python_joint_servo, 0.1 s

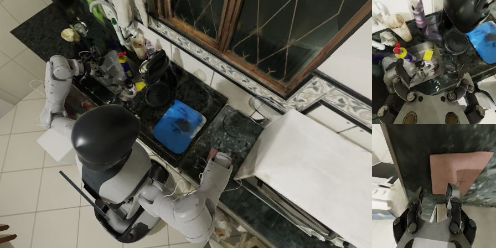R joints -92 61 74 -121 -45 -45 -4, 300 -386 66, 0 -1 -100, 98 20 0, 54. L joints 112 -30 -161 -116 -7 -18 -81, 356 455 261, 75 -29 -59, -36 -93 1, 121. Camera 120 -318 1149, 26 21 -94, 62 -78 0
right.servo_j([-1.599, 1.061, 1.298, -2.104, -0.777, -0.783, -0.067])
right.gripper.move(0.054)
left.servo_j([1.952, -0.522, -2.816, -2.024, -0.122, -0.306, -1.411])
left.gripper.move(0.121)

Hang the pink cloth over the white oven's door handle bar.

right.servo_j([-1.700, 1.025, 1.273, -2.071, -0.821, -0.702, -0.074])
right.gripper.move(0.055)
